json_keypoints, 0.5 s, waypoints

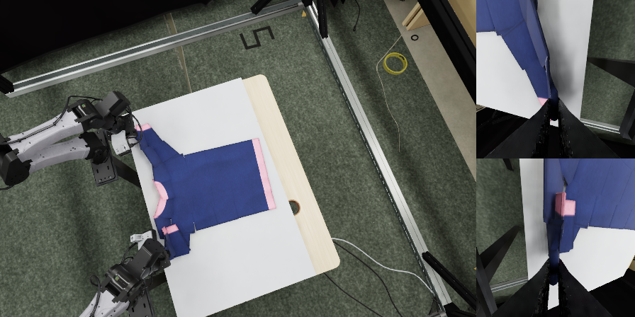R 144 -173 66, 35 12 -93, 93 5 36, 12. L 151 274 59, 30 -10 -95, -95 4 -30, 11. Camera 383 -209 1218, 8 23 -97, 94 -33 0
{"right": {"points": [102.7, -187.4, 177.9, 129.7, -173.7, 60.7, 159.2, -172.1, 71.9]}, "left": {"points": [115.4, 286.2, 172.8, 136.2, 274.6, 54.1, 166.2, 273.2, 63.7]}}

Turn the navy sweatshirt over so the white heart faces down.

{"right": {"points": [102.3, -187.4, 177.5, 134.1, -173.0, 62.2, 152.8, -172.0, 69.3]}, "left": {"points": [115.8, 286.4, 173.1, 140.2, 273.5, 55.9, 159.4, 272.7, 61.7]}}
